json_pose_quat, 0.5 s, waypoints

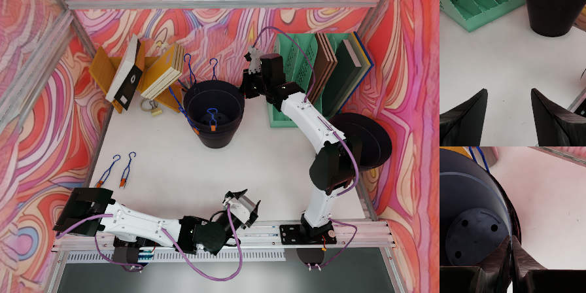R 498 -72 248, 74 50 -46, 47 -86 -18, 2. L 80 -80 215, 73 -68 -1, -68 -73 -3, 48. Camera -111 15 849, 50 0 -86, -1 -100 -1
{"right": {"position": [0.498, -0.072, 0.248], "rotation": [0.202, -0.838, -0.164, -0.479], "gripper": 0.002}, "left": {"position": [0.080, -0.080, 0.215], "rotation": [0.248, 0.659, -0.269, 0.657], "gripper": 0.048}}

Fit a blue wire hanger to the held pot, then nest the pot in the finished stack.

{"right": {"position": [0.499, -0.071, 0.230], "rotation": [0.203, -0.847, -0.167, -0.461], "gripper": 0.000}, "left": {"rotation": [0.248, 0.660, -0.269, 0.657]}}
